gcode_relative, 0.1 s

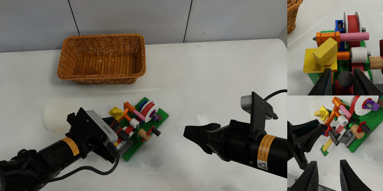R 165 -102 250, 52 63 -57, 8 -70 -71, 21. L 249 75 134, 60 -62 -50, -72 -69 0, 21. Camera -1 15 684, 52 -4 -85, -9 -100 0

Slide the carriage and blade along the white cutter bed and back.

T1 G91 G1 X0.0 Y0.0 Z0.0 A0.0 B0.0 C0.0 S20.5
T2 G91 G1 X-4.5 Y-4.1 Z0.7 A0.1 B-0.1 C0.3 S20.4
